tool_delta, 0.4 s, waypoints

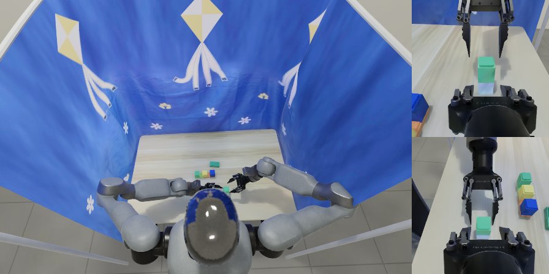R 146 1293 458, -57 82 -6, -13 -1 99, 56. L 109 1351 449, 84 54 10, 12 0 -99, 54. Camera 1384, 1 85 53, 100 -1 0

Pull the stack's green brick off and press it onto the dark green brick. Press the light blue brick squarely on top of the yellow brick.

R497497531501499501495 L498498525500500500496
